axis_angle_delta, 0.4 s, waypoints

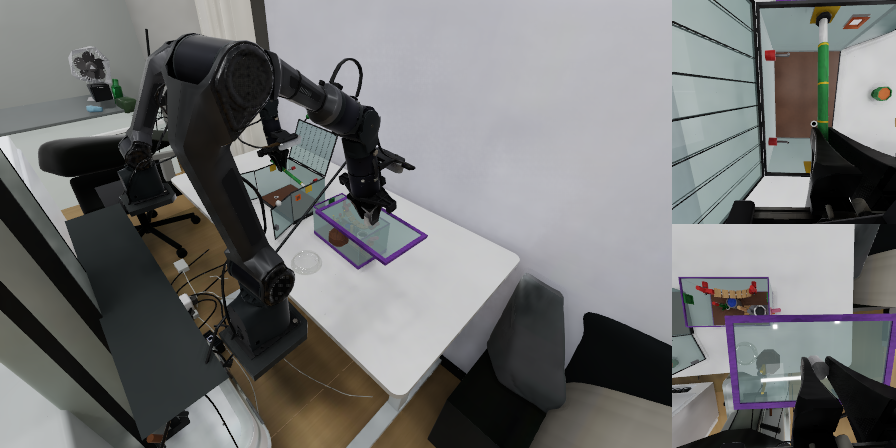R 281 -283 254, 24 -2 -97, -7 -100 0, 22. L 396 217 139, 2 -20 -98, -100 -1 -2, 11. Camera -149 -625 653, 55 57 -61, 72 -69 0

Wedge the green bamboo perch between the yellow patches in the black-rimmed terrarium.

right position: 0.0 0.0 0.0; gripper: 0.0
left position: -0.1 -1.0 -0.2; rotation: -0.90 0.27 -0.35 0.5; gripper: 0.0
